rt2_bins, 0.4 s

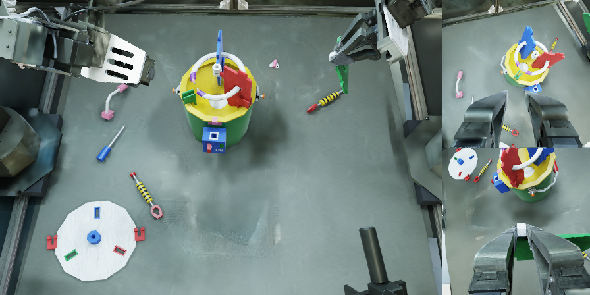R 73 -172 275, -7 71 -70, 94 -19 -28, 10. L 26 143 291, 45 -41 -79, -42 -88 21, 23. Camera -374 3 836, 44 2 -90, 3 -100 -1

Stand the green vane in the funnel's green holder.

0 117 135 133 138 139 105 255 116 93 123 124 121 133 160
